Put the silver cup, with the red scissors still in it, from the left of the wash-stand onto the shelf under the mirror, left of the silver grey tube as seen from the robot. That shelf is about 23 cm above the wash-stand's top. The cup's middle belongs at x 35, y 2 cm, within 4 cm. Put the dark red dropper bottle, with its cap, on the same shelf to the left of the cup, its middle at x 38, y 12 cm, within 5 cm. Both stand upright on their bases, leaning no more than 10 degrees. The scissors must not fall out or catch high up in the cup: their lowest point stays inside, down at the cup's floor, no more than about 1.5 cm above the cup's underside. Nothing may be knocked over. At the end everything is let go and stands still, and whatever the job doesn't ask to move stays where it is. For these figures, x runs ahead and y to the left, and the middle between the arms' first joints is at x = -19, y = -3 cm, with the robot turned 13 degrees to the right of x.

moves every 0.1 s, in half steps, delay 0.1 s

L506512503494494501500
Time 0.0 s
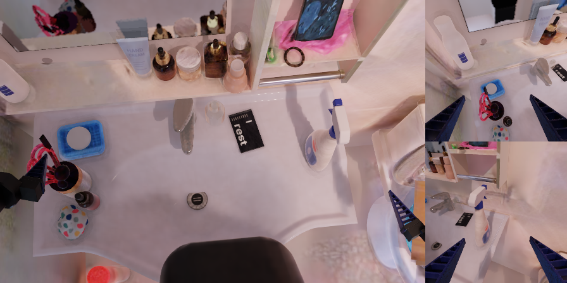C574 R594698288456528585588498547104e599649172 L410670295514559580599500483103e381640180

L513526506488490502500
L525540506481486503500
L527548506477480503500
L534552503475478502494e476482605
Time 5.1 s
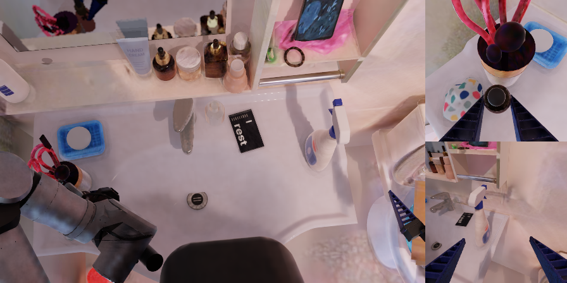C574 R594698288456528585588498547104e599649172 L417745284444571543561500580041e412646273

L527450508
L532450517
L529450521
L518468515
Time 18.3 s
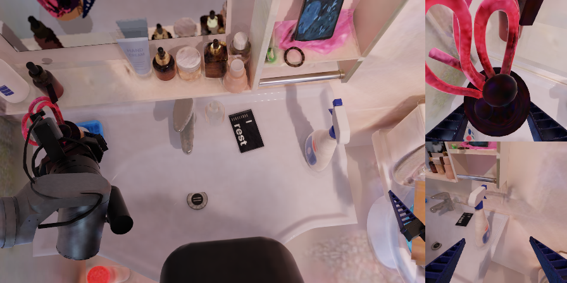C574 R594698288456528585588498547104e599649172 L419703311462565565587502549075e395619245

L541420525502536498490
L539426524502536498490
L536434526503536496490
L534440530503536496490
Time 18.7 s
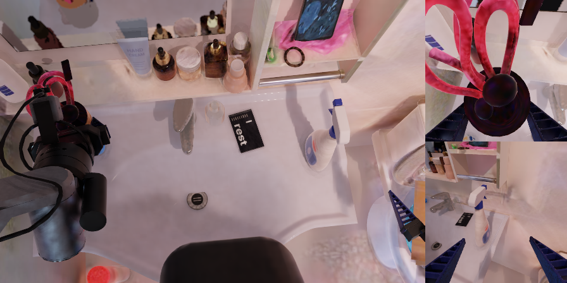C574 R594698288456528585588498547104e599649172 L427688315482566573597502523075e388619233

L531452537503534496490
L530458543505534497490
L525468546502534498490
L523476548502534498490
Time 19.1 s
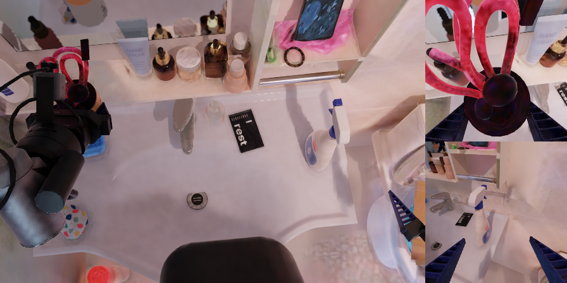C574 R594698288456528585588498547104e599649172 L434680323503565576600501496075e385621227

L522484554503534496490
L522494556501536496490
L514508553500528498490
L507514544502518498490
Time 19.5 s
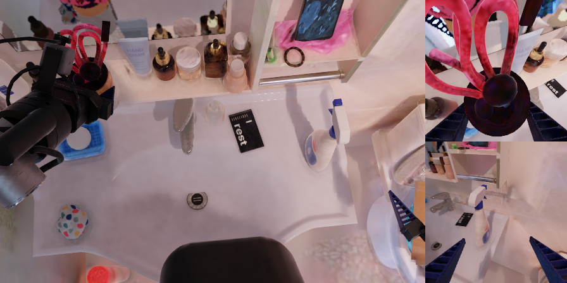C574 R594698288456528585588498547104e599649172 L439677333523565573595501469075e385622230

L507518533500516498490
L504512525500512498490
L502510516
L504512511
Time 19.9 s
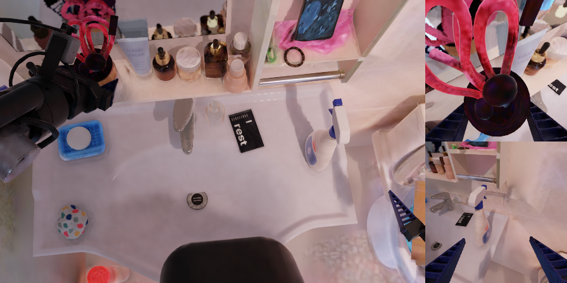C574 R594698288456528585588498547104e599649172 L440681338531565570591500459075e386623234

L505514507500502500490
L503514507
L501510506e497510508
L501510506500502498490e495512505
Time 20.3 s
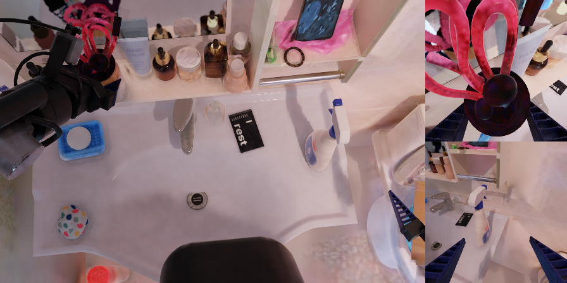C574 R594698288456528585588498547104e599649172 L441684339531565569591500458075e387623236

L501508504
L499506506
L499506504
L500504502
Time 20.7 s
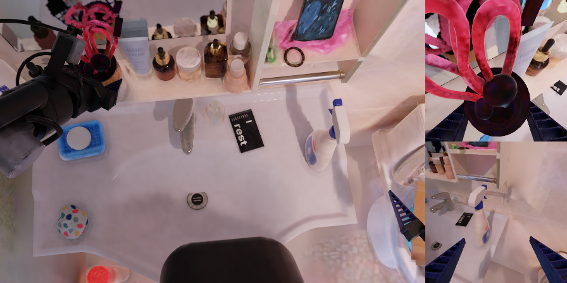C574 R594698288456528585588498547104e599649172 L441685340533564569590500457075e386624237

hold
hold
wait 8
L498502500500500502516
L498502500500500502516
